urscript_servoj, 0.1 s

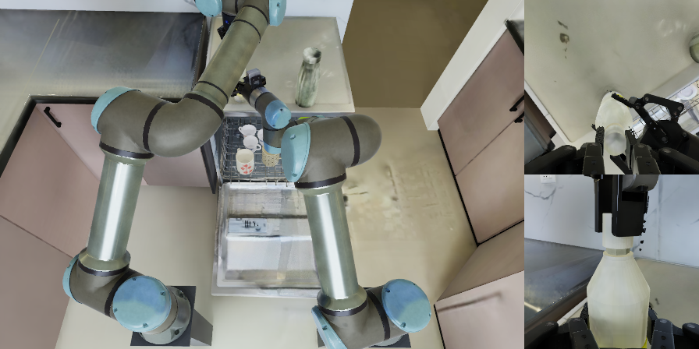R joints 106 -38 85 -212 -78 177, 791 120 -527, 85 46 -26, 47 -88 0, 54. L joints 67 -43 32 -79 -90 -167, 782 119 -429, -1 0 -100, -58 -82 0, 24. Camera -123 40 305, 51 -1 -86, 0 -100 2
servoj([1.8488, -0.6694, 1.4892, -3.6999, -1.3621, 3.0897]) # right
rq_move(98) # right
servoj([1.1695, -0.7558, 0.5616, -1.3749, -1.5633, -2.9188]) # left
rq_move(185) # left

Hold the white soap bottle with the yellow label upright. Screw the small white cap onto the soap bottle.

rq_move(212) # right
servoj([1.1695, -0.7595, 0.5791, -1.3890, -1.5633, -2.9192]) # left
rq_move(254) # left
